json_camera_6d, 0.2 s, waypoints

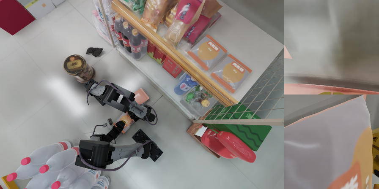R -145 223 875, 51 -45 73, 39 -64 -66, 57. L -90 155 904, -47 24 85, 53 85 5, 0. Camera 939, 1 -22 -98
{"right": {"position": [-0.145, 0.223, 0.875], "rotation": [-0.767, -0.623, 0.153, 0.388, -0.640, -0.663], "gripper": 0.057}, "left": {"position": [-0.090, 0.155, 0.904], "rotation": [0.708, -0.477, 0.521, 0.529, 0.847, 0.055], "gripper": 0.000}}

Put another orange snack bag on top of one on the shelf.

{"right": {"position": [-0.141, 0.214, 0.868], "rotation": [-0.767, -0.626, 0.136, 0.387, -0.622, -0.680], "gripper": 0.051}, "left": {"position": [-0.093, 0.154, 0.904], "rotation": [0.708, -0.477, 0.521, 0.528, 0.847, 0.059], "gripper": 0.000}}
